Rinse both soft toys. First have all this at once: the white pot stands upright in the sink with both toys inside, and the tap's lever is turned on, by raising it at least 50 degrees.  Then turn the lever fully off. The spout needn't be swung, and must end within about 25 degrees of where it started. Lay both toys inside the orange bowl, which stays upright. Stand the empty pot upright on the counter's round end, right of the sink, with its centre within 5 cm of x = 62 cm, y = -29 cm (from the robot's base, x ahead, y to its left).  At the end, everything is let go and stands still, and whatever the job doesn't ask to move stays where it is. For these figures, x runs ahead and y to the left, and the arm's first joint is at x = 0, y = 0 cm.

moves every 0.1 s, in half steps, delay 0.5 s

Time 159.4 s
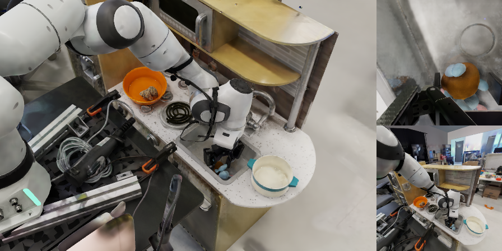C550 R523779436488598485591517538059e448633432

R499500498501504502460
hold
hold
R496500497
R496500497
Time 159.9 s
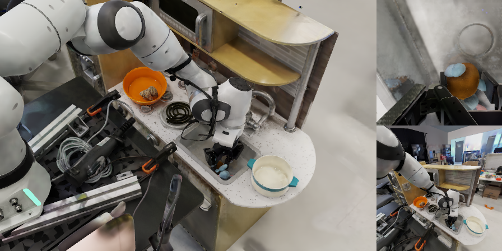C550 R524779436488598483591517538047e448633432

R496500497
R496500497
R498500496
R498500496
R498500496
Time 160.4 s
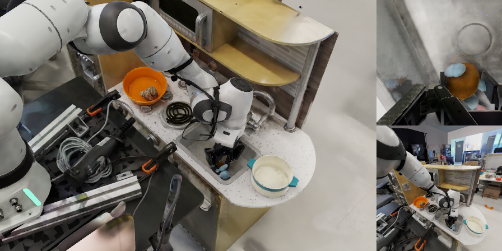C550 R524779436488598483591518537047e450632431

R498500496
R498500496
R498500496
R500480500503498496490
R503458505504496495490
R505426509510492493490
R504394516516488492490
R496358513522482486490
R483336511529480483490
R455336523530466485490
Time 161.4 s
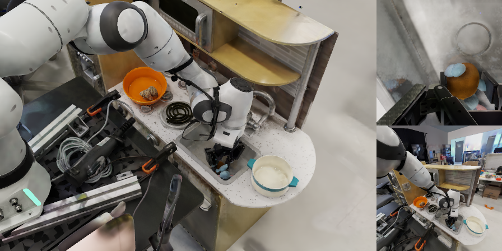C550 R524779436489598484592517536047e450630431

R428344535529452490490
R399374562523436497490
R384400581521426501490
R380418590517420503490
R383430591514418502490
